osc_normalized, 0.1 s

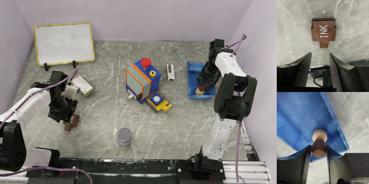R 398 -367 73, 20 -14 -97, -56 -83 0, 35. L 196 284 67, 13 -4 -99, -29 -96 0, 42. Camera -175 -14 938, 52 -3 -86, 1 -100 4

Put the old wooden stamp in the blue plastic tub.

[0.000, 0.000, 0.000, 0.000, 0.000, 0.000, 0.55, 0.000, 0.000, 0.000, 0.000, 0.000, 0.000, 0.08]
